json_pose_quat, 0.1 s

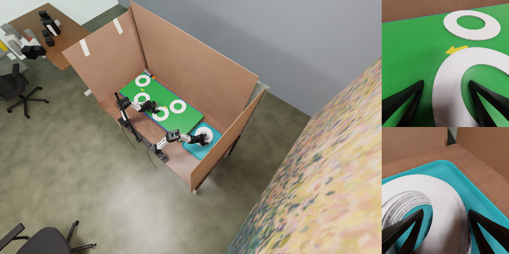R 462 -567 48, 70 -37 -61, -47 -88 -1, 80. L 388 132 68, 75 -27 -61, -33 -94 1, 80. Camera -278 -984 2001, 34 30 -89, 66 -75 0
{"right": {"position": [0.462, -0.567, 0.048], "rotation": [0.105, 0.871, -0.221, 0.426], "gripper": 0.080}, "left": {"position": [0.388, 0.132, 0.068], "rotation": [0.078, 0.884, -0.150, 0.437], "gripper": 0.080}}

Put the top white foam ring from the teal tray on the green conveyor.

{"right": {"rotation": [0.105, 0.871, -0.222, 0.426], "gripper": 0.075}, "left": {"position": [0.388, 0.132, 0.067], "gripper": 0.075}}
